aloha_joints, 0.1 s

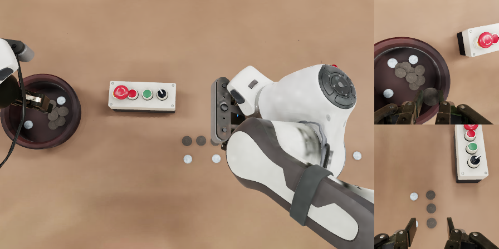R joints 29 0 5 -142 39 148 -87, 399 -201 145, -1 38 -93, 100 0 -1, 50. L joints -11 4 -22 -134 -18 142 -5, 441 216 157, -3 -26 -97, -20 -94 26, 28. Camera 267 -113 892, 18 -2 -98, 2 -100 2
[-0.184, 0.077, -0.386, -2.339, -0.321, 2.472, -0.086, 0.32, 0.512, 0.005, 0.079, -2.481, 0.675, 2.591, -1.525, 0.57]

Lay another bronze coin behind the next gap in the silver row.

[-0.164, 0.000, -0.406, -2.378, -0.719, 2.469, 0.177, 0.00, 0.495, -0.130, 0.035, -2.556, 1.029, 2.516, -1.853, 0.57]
